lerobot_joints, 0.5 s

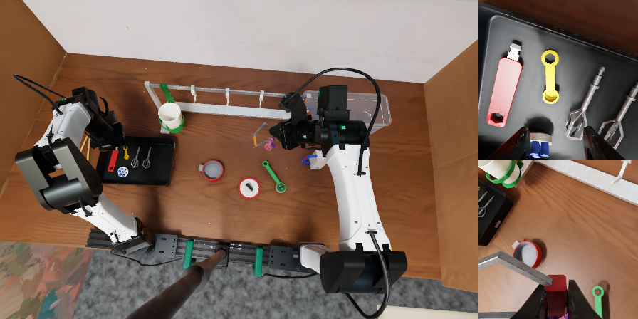R joints 7 84 80 -57 -37 -16, 333 -120 265, 33 62 -71, 59 -72 -36, 12. L joints 26 109 79 -61 1 3, 312 401 86, 1 0 -100, 38 -92 0, 34. Camera 17 -44 871, 34 2 -94, 10 -100 1
{"right_j1.pos": 6.8, "right_j2.pos": 84.3, "right_j3.pos": 79.9, "right_j4.pos": -56.8, "right_j5.pos": -36.7, "right_j6.pos": -16.1, "right_grip.pos": 13, "left_j1.pos": 25.5, "left_j2.pos": 108.7, "left_j3.pos": 79.1, "left_j4.pos": -61.1, "left_j5.pos": 0.5, "left_j6.pos": 3.1, "left_grip.pos": 36}

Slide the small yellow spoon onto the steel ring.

{"right_j1.pos": 6.8, "right_j2.pos": 84.3, "right_j3.pos": 79.9, "right_j4.pos": -56.8, "right_j5.pos": -36.7, "right_j6.pos": -16.1, "right_grip.pos": 0, "left_j1.pos": 25.9, "left_j2.pos": 109.0, "left_j3.pos": 77.8, "left_j4.pos": -60.7, "left_j5.pos": -0.1, "left_j6.pos": 3.1, "left_grip.pos": 35}
